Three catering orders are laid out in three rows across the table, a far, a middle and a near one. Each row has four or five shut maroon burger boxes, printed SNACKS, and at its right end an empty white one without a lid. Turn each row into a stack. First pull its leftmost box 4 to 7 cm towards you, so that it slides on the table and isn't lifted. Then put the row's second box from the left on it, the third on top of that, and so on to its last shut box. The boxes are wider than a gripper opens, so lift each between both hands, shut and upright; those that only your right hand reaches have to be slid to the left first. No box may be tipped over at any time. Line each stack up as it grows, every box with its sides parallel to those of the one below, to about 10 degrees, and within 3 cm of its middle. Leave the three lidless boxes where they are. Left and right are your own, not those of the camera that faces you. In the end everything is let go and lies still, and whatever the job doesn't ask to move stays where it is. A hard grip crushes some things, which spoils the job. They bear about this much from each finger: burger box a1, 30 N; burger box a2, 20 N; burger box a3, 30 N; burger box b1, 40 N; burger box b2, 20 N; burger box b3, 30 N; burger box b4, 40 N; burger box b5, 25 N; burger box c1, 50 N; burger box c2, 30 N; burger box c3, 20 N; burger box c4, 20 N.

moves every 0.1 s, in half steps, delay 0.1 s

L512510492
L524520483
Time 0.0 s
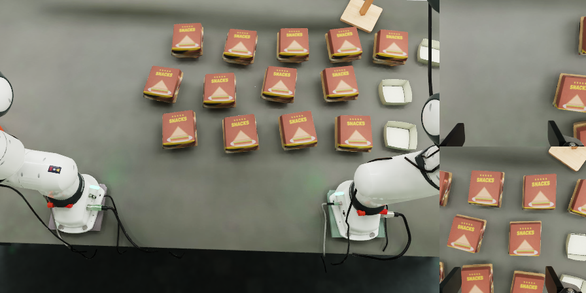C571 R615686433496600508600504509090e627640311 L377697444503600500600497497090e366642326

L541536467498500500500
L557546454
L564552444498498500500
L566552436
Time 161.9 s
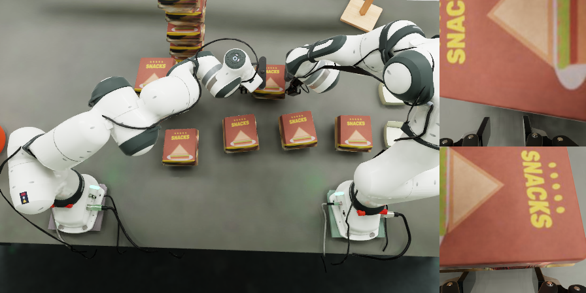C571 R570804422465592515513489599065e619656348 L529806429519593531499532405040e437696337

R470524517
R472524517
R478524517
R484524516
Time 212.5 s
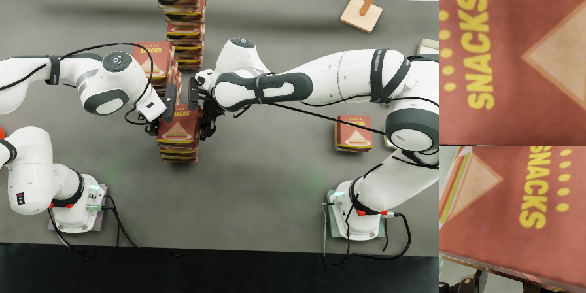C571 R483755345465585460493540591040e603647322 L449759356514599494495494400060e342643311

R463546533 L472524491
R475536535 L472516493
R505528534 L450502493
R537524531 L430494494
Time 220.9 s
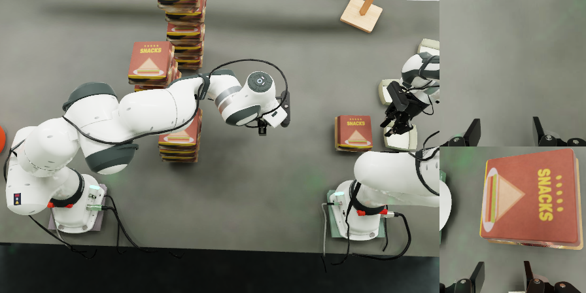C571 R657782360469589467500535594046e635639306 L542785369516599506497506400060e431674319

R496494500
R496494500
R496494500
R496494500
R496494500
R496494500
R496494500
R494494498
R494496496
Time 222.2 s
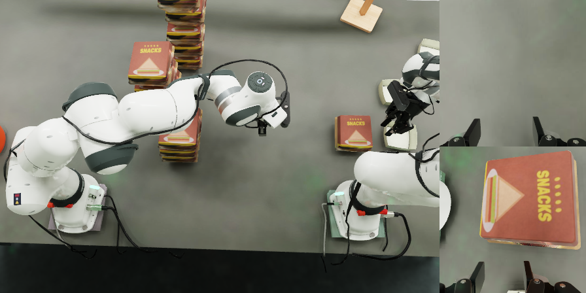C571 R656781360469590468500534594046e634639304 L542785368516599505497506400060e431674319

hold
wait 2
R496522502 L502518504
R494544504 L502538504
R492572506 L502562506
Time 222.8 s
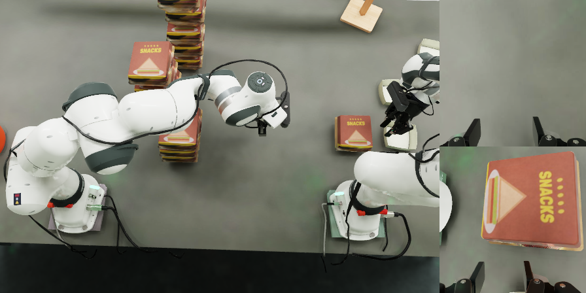C571 R656782359469589468500534594046e634639305 L542786368515599505497506400060e431675319

R490598510 L504582508
R492612510 L506592510
R490622510 L508596510
R488626510494496502500 L510596508
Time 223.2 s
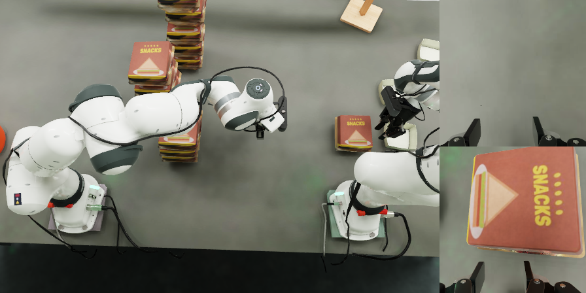C571 R654791360469590470501532595046e636640310 L541796368515599506497507400060e433678320

R476606511494496500500 L512574508
R464584513494496500500 L514554506
R446556517496492502500 L518530506
R435534522498490504500 L520514505
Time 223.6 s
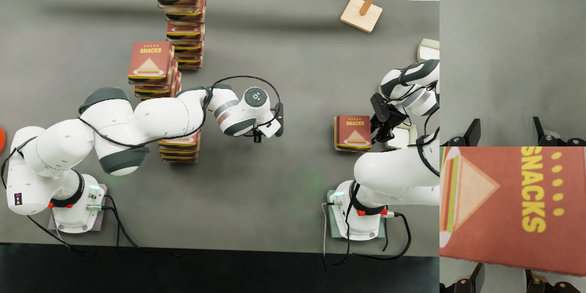C571 R650803360470590468501534594046e638643322 L540806369514599507497507400060e436683321

R421524522500490504500 L520506505
R410520518500492502500 L518506506
R412520510 L516508506
R408520505 L514510504
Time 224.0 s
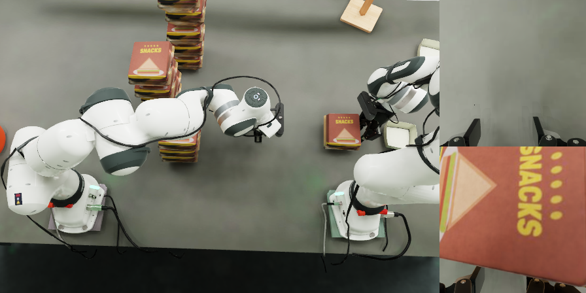C571 R638804363469589467495533594046e636644325 L541806369515599507497507400060e436684321

R406518503 L510510502
R402516503498502500500 L506506500
R426514502
R424512502
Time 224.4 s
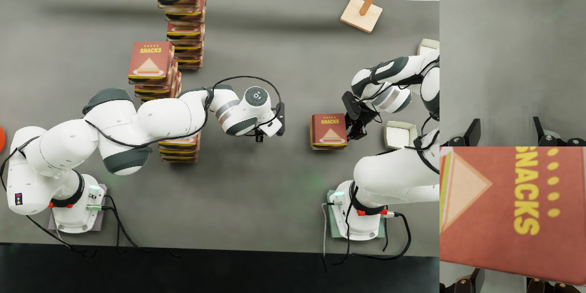C571 R625805363469589466493534594046e632644326 L542808369516599506497506400060e437685322

R420512502 L498496500
R408512503 L498496500
R424512500 L496498500
R422512500 L496498500
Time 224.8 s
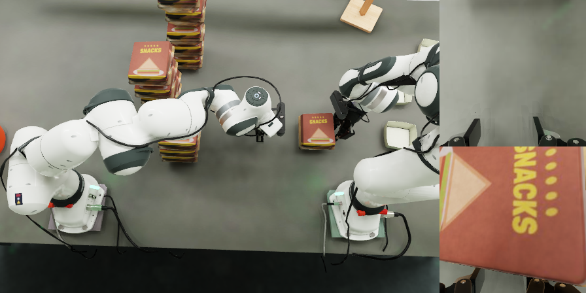C571 R613805364468588466493534594046e629644326 L543808369516599506497506400060e437686322

R418512500500502500500 L496498500
R408512503 L496498500
R424514502 L496498498
R422514504 L496498498
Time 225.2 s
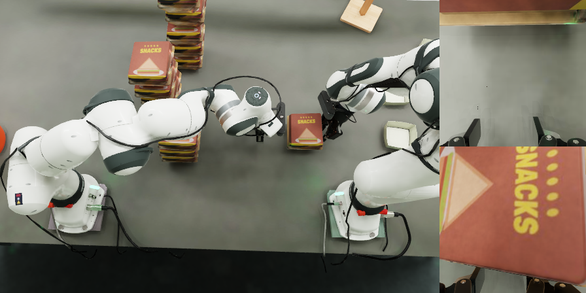C571 R601805363468588466492533594046e625644326 L543808370516599506497506400060e437686322

R424514506 L496498498
R424514508 L496498498
R428516510 L496498498
R434516512 L496498498
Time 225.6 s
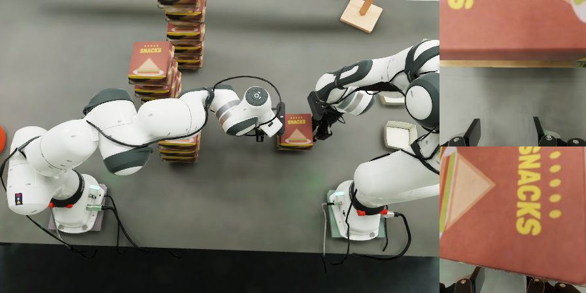C571 R592804363469589466492533594046e623644326 L543808370516599506497506400060e437686322

R450518511 L496498498
R456520511498504502500 L496498498
R460522509496506502500 L496498498
R460522509496504502500 L496498498
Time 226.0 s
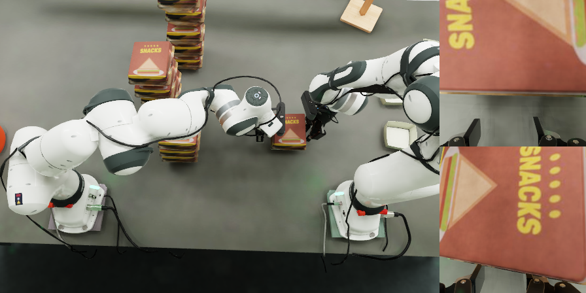C571 R587803363468589467492532594046e621644325 L543808369516599506497506400060e437686322

R460524509 L498498498
R458524509
R458526509
R460526509
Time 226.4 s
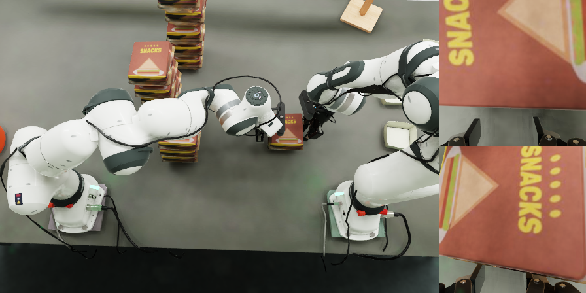C571 R584803363468589467492532594046e620644325 L543808369516599505497506400060e437686322

R466526509
R470526507
R474526507496504500500
R476526507496504500500
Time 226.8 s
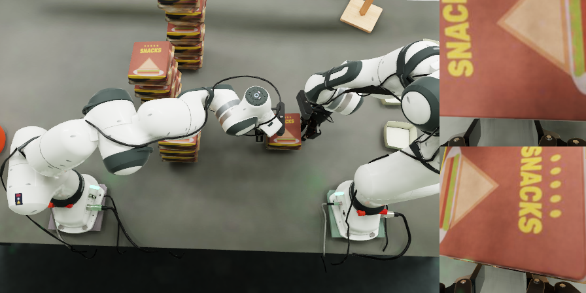C571 R582803363468589467492532594046e620644326 L542808369516599505497506400060e437685322

R476526507
R476526507496504500500
R480524505
R486522498
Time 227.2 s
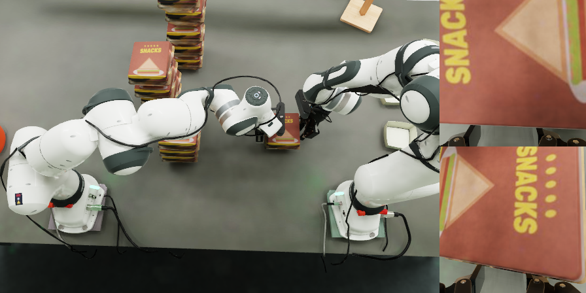C571 R581804365468589468493532595046e619644327 L542808369516599505497506400060e437685322

R494518494
R500510494
R502502494
R504496498
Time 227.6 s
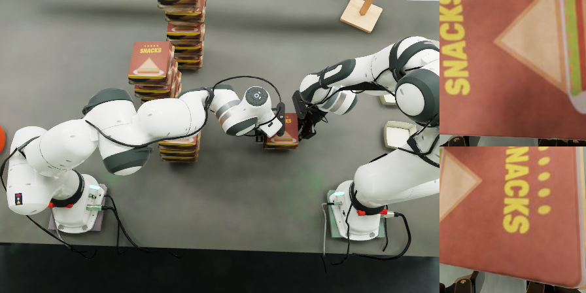C571 R579807364467588466494534594046e619646332 L542808369516599505497506400060e437685322

R504492500
R504492500
R504492500
R504492500
R504492500
R504492500
R504492500
R504492500
R504494498
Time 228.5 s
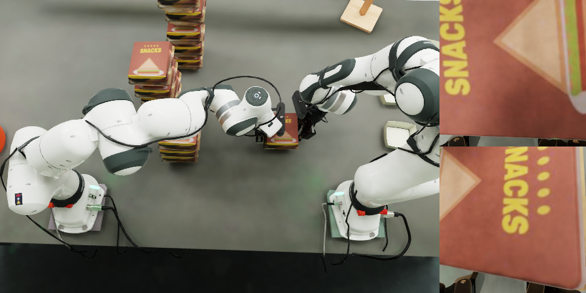C571 R579807365467588466494534594046e619646332 L542808369516599505497506400060e437685322

R506496496
R506498492
R506500492
R504500494
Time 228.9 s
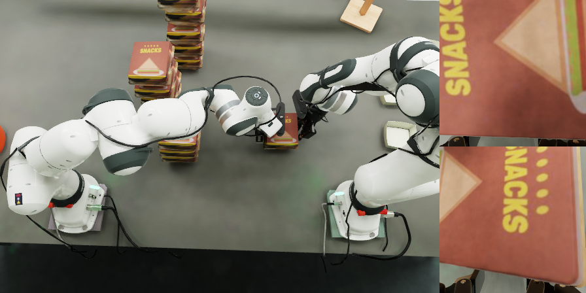C571 R579806365467588467494533594046e619646331 L542808369516599505497506400060e437685322

R502500496
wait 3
R494500500 L502500502
R488500502 L506500502
R482500502 L508500502
R474500505 L514500500
R474500505 L514500502
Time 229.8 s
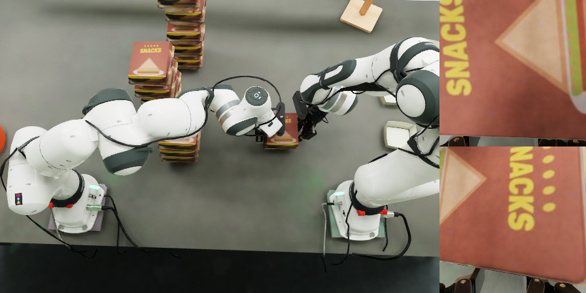C571 R579806364468588466494534594046e619646331 L542807369516599505497506400060e437685322

R476500505 L514500502
R478498507 L512498502
R480494509 L510496502
R480476509 L510478502
R480456509 L510458502
